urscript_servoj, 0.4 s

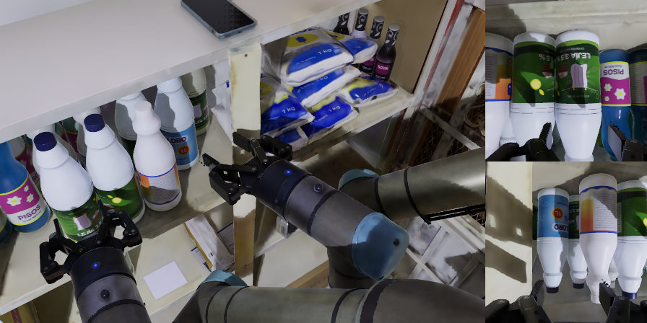R joints 133 -79 118 -211 -122 5, 456 206 196, 97 21 -14, -21 98 0, 65. L joints 114 -87 134 -216 -117 6, 487 451 152, 98 -5 -18, 5 100 0, 66. Camera 20 443 712, 57 -36 -74, -54 -84 0
servoj([2.3293, -1.3789, 2.0621, -3.6742, -2.1262, 0.0949]) # right
rq_move(66) # right
servoj([1.9966, -1.5216, 2.3424, -3.7745, -2.0478, 0.0985]) # left
rq_move(64) # left

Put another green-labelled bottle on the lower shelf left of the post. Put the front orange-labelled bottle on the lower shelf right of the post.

servoj([2.3386, -1.3136, 2.0063, -3.7168, -2.1093, 0.0734]) # right
rq_move(64) # right
servoj([1.9997, -1.5630, 2.3102, -3.7024, -2.0515, 0.0996]) # left
rq_move(62) # left
